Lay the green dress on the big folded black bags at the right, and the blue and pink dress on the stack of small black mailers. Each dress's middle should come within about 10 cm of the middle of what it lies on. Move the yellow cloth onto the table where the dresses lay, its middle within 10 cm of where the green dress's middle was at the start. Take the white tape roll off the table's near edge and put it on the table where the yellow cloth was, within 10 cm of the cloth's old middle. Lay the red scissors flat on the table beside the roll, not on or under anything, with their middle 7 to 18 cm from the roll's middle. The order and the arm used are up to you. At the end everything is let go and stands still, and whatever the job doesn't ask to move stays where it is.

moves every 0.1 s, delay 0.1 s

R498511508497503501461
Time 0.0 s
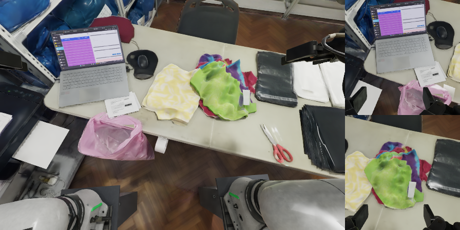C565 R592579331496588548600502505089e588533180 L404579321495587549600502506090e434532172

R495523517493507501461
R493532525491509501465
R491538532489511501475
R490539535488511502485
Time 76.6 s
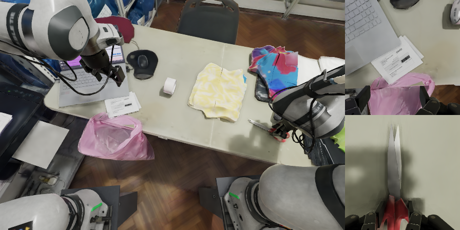C565 R636679313501600500551499586042e601514274 L446629346500600500596500470081e430505242

R500501500500500500460
R500501500500500500460
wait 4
R499479500
R499458499
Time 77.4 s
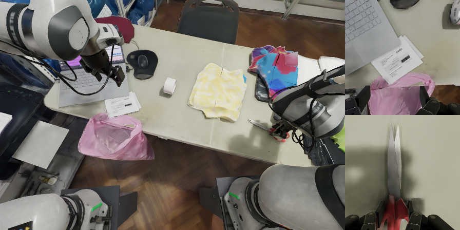C565 R635679313501600500551499586042e601513273 L446629346500600500596500470081e430505242

R497438498500501501490
R494423498
R492438497501501503490
R492458495
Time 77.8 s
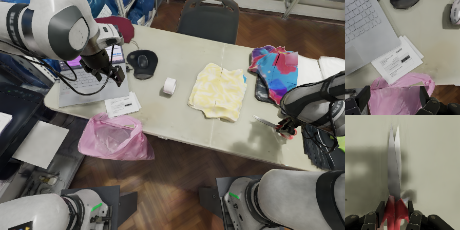C565 R637666314501600499551500586042e596508261 L446629346500600500596500470081e430505242

R493479494
R495493494
R498498495
R500499496
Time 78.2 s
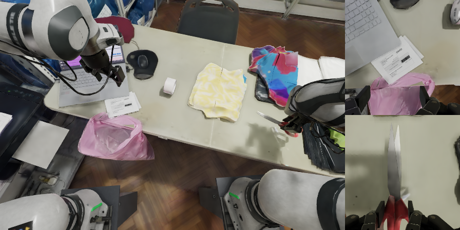C565 R635658313499600502552499586042e593505248 L446629346500600500596500470081e430505242

R501498498
R502497500
R502497501
R502497502
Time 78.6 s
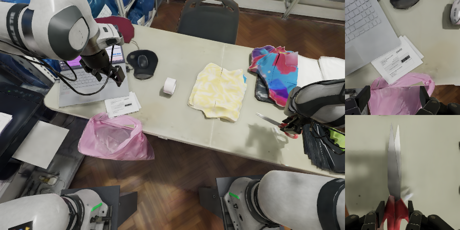C565 R634659312499600500552501586042e593505248 L446629346500600500596500470081e430505242

R502498502
R501499501
hold
hold
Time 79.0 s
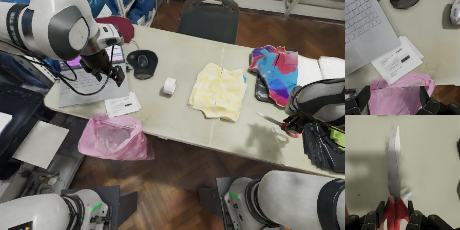C565 R635658313499600500552500586042e593505247 L446629346500600500596500470081e430505242

hold
R486498504500505500490
R472495507500509500490
R460493511500512500490
R452492511500513500490
R449492510501513500490
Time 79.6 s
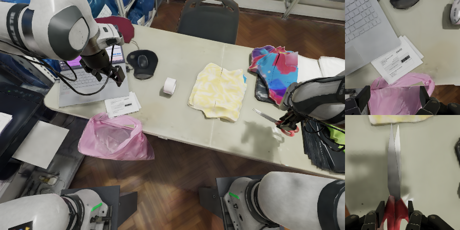C565 R628657315499600499559501581042e591505246 L446629346500600500595500470081e430505242

R450492509501514500490
R450493508501514500490
R450493508501515500490
R450494508501515501490
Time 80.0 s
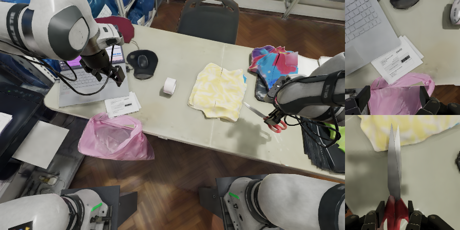C565 R615655319500600499569500572042e588505242 L446629346500600500596500470081e430505242

R449495509501516501490
R450496509501516501490
R450497508500516501490
R450498508500515501490
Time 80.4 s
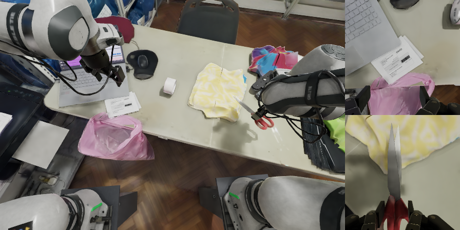C565 R601653323501600500579500561042e585504241 L446629346500600500596500470081e430505242

R451498509500515501490
R451498510500515501490
R451498512500516501490
R451499512500516502490
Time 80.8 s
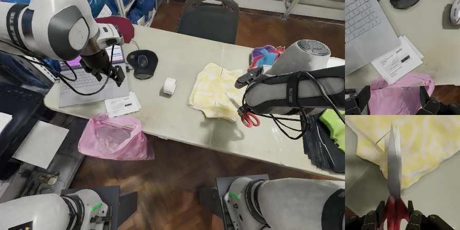C565 R587652326501600501587499548042e582504241 L446629346500600500596500470081e430505242

R450501513499516502490
R450503512499516502490
R450505513498515502490
R449507513498515502490
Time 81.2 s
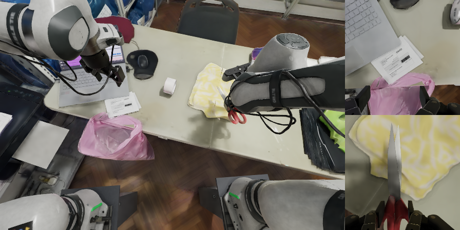C565 R573649330501600502594499534042e580504241 L446629346500600500596500470081e430505242

R449508513498516502490
R448509513498516502490
R447510513497516502490
R447510513497515502490
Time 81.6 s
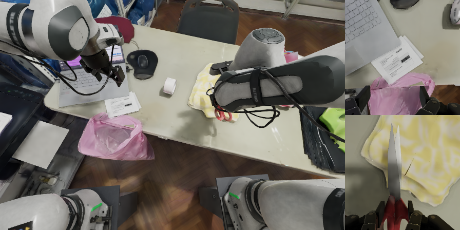C565 R560649334501600503598498520042e578505246 L446629346500600500596500470081e430505242

R447510513497515502490
R447510513497515502490
R448510513497515501490
R448511513497515501490
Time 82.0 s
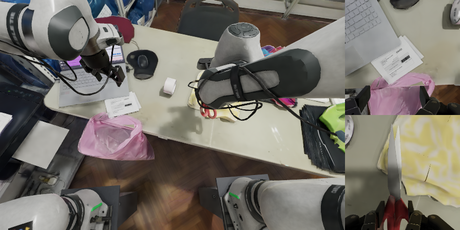C565 R545649338500600503600500504042e576505252 L446629346500600500596500470081e430505242

R448511513497515501490
R450518512497516501490
R451525512497516501490
R460538509497512502490
